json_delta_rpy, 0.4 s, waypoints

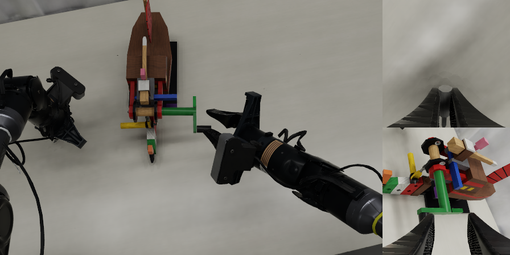R 326 -55 194, 67 57 -48, 70 -28 65, 30. L 411 248 47, 7 -5 -100, -72 -69 -2, 11. Camera 76 18 904, 33 -4 -94, -13 -99 0

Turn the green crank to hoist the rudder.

{"right": {"position": {"x": -16.0, "y": -14.0, "z": -31.1}, "rotation": {"roll": -6.8, "pitch": -5.0, "yaw": 11.0}, "grip": 0.29}, "left": {"position": {"x": -18.5, "y": -28.4, "z": 53.8}, "rotation": {"roll": -17.7, "pitch": -6.2, "yaw": 33.6}, "grip": 0.00}}
